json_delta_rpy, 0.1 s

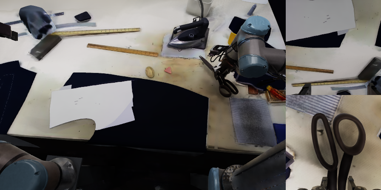R 510 -319 47, 0 0 -100, -33 94 0, 34. L 375 442 428, 47 0 -88, 1 100 0, 88. Camera 69 -6 745, 41 8 -91, 8 -100 -6

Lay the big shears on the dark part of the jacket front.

{"right": {"position": {"x": 0.0, "y": 0.0, "z": -0.6}, "grip": 0.00}}
